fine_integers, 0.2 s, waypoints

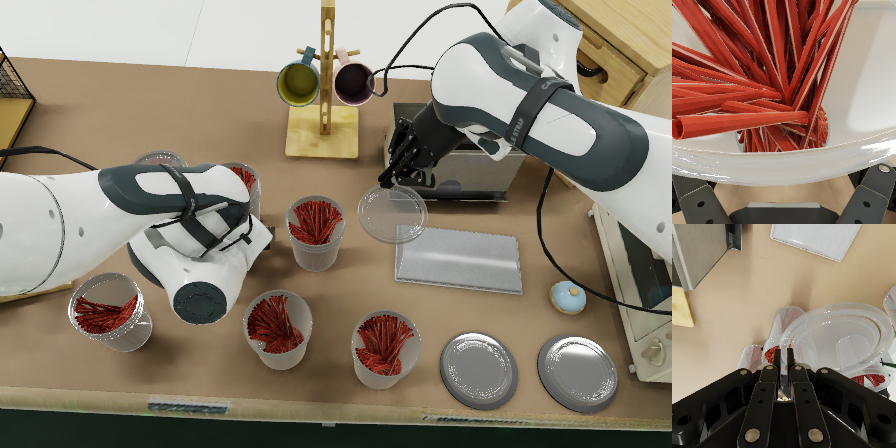R 499 -85 202, -7 47 -88, -98 -21 -4, 9. L 515 185 11, 76 4 -65, 4 -100 -2, 88. Camera 2 6 857, 53 -1 -85, 3 -100 4
49918,-8490,20152,-21611,17221,5032,894,51542,18526,1092,-28228,-449,-13047,8755

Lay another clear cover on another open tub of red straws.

52329,-4754,21387,-20919,18198,5183,0,52122,18704,1050,-28125,-787,-13265,8760
